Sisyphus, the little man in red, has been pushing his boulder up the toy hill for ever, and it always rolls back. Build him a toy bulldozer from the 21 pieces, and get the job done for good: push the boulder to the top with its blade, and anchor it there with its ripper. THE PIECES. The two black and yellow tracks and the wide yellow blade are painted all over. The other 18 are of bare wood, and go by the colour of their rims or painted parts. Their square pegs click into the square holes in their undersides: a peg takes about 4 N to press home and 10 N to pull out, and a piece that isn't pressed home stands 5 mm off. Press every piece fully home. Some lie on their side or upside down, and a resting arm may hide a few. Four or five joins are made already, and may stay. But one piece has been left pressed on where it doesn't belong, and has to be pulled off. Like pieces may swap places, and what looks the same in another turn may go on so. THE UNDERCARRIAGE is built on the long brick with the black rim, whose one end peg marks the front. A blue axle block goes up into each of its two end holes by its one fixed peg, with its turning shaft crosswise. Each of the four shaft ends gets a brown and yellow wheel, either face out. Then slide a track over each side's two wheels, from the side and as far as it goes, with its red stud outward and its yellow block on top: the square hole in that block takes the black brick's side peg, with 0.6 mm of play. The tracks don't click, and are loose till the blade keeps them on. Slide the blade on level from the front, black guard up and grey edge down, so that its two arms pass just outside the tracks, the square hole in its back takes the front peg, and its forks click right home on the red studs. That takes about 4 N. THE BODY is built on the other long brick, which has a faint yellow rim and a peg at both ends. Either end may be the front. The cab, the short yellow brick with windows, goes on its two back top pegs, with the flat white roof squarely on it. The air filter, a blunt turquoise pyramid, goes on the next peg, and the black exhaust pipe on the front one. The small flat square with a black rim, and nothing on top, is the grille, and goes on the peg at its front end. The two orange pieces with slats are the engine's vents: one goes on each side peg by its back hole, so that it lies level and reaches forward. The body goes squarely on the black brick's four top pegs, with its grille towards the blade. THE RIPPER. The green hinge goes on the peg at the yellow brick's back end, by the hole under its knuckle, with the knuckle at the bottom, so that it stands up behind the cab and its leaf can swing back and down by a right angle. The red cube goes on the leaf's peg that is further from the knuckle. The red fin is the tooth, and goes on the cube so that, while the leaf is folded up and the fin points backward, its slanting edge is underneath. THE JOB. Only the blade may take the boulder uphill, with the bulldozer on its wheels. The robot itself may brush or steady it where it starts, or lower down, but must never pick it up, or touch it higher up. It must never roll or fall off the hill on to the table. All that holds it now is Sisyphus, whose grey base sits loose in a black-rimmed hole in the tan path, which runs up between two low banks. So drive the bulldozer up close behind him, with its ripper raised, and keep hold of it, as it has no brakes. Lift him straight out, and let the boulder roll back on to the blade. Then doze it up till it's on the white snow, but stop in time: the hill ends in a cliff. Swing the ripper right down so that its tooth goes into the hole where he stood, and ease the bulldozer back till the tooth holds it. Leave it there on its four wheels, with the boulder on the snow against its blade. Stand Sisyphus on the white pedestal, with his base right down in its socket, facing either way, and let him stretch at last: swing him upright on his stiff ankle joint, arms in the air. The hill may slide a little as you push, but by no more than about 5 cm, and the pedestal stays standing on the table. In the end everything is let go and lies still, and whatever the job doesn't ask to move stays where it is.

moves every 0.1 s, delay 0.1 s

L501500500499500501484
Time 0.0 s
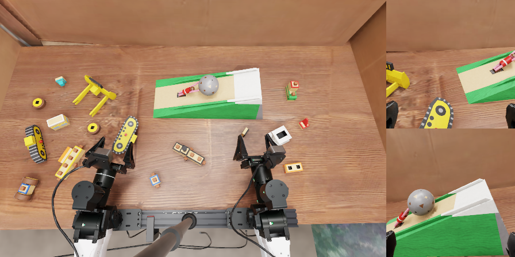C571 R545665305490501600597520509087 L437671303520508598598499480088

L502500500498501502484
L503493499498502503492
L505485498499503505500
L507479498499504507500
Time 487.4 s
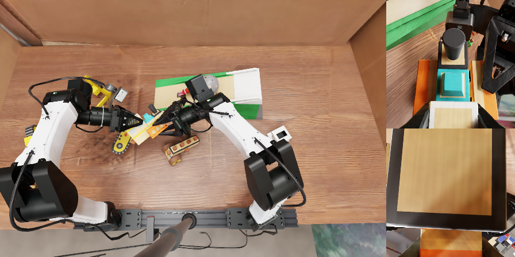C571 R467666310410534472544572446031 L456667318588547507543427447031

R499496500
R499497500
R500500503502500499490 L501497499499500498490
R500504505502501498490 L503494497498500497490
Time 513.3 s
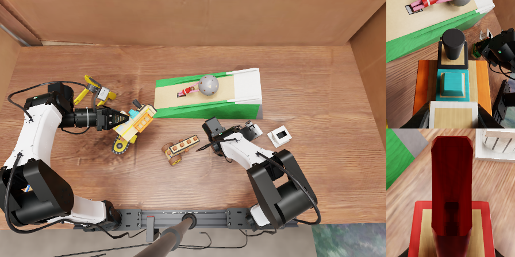C571 R550707314559573535552500414031 L444667321586547520550427453031

R505499498503500495490
R505499497503500496490
R505499497503500496490
R505499497502500496490
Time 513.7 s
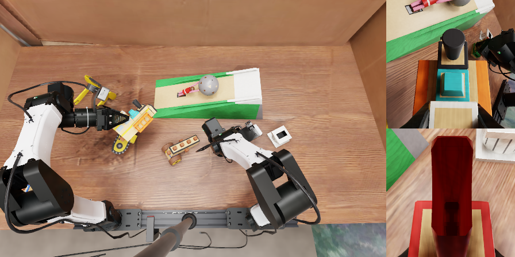C571 R550707314559572536552500415031 L444667321586547520550427453031

R504499497502500496490
R504499497502500496490
R504499497502500496490
R504499497502500496490
R504499497502500496490
R504499498502500496490
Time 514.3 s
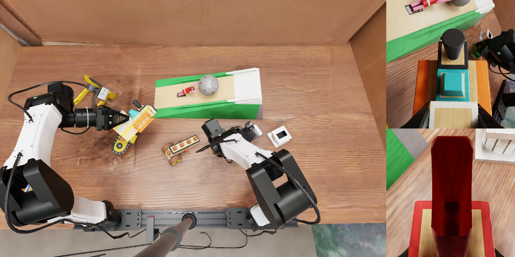C571 R550707314560571536552500415031 L444667321586547520550427453031

R503499499502500497490
R503499500
R502500500
R502500500
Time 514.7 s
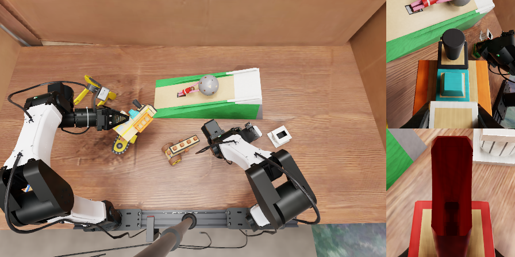C571 R550707313561570537552500415031 L444667321586547520550427453031

R502500500
R502500500
R502500500
R502500500
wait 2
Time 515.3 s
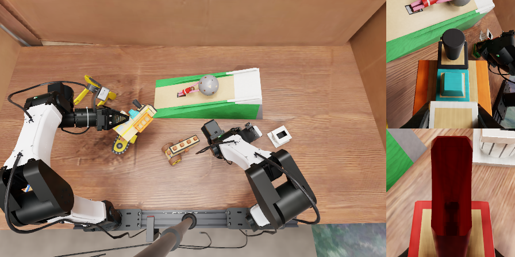C571 R551707313562569538552500415031 L444667321586547520550427453031

hold
hold
R500500499500500500521
R500500499500500500521
R500500500500500500518
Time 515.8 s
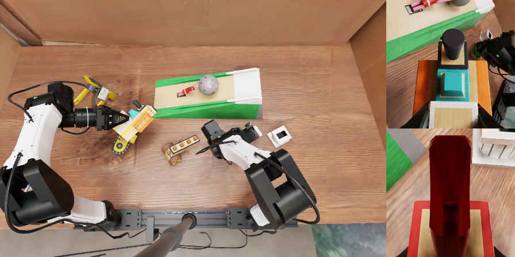C571 R551707313562569538552500415041 L444667321586547520550427453031

R499499502
R499498502
R499498502
R494491506503500503500
R490485509505500504500
R485480509506500505500
R481475509507500505500
R477471509508500506500
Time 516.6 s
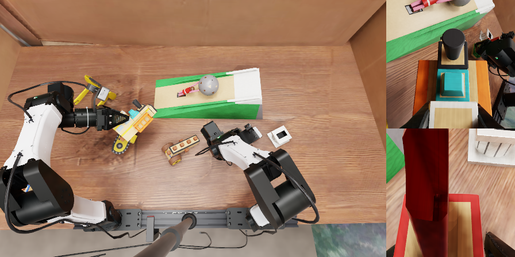C571 R550707312563568537552498415051 L444667321586547520550427453031

R476470506508501506500
R475468503507501506500
R474467502507500507500
R477465504504497506500
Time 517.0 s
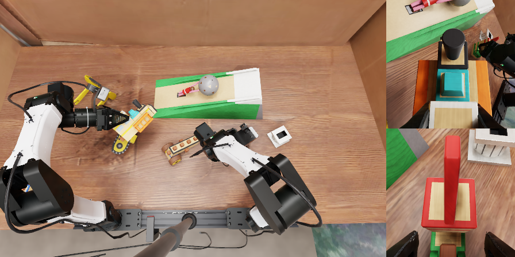C571 R546701310563568537554497416051 L444667321586547520550427453031

R480465506500494505500
R485467507496492503500
R487470507492489502500
R489471506490486501520
